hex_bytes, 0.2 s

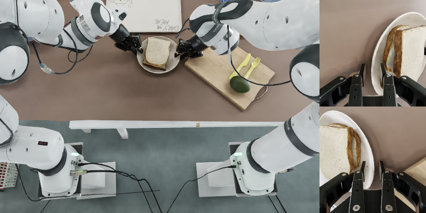R 104 876 579, -55 83 4, 83 56 -6, 29. L -83 875 601, 55 83 -9, 82 -56 -13, 29. Camera 901, 2 93 36, 100 -2 0

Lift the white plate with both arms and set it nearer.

8028087FC800800800B508047FE7FD800800800B3C
